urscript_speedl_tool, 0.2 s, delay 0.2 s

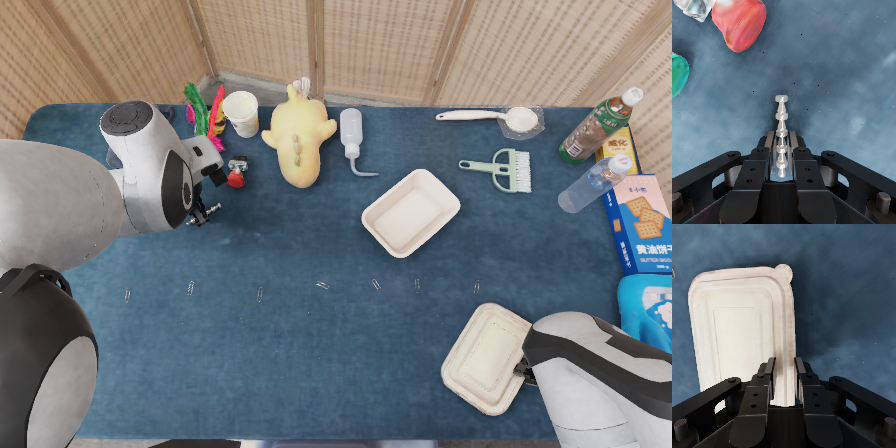R 347 790 17, -17 98 13, 79 21 -58, 16. L -272 808 332, 1 100 -1, 56 -1 -83, 11. Camera 833, 1 93 36, 100 -1 0

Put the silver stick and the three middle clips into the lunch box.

speedl(in_tool([0.000, 0.000, 0.000, 0.00, 0.00, 0.00]), a=5) # right
rq_move(254) # right
speedl(in_tool([-0.023, 0.136, -0.047, -0.03, -0.23, -0.02]), a=5) # left
rq_move(254) # left
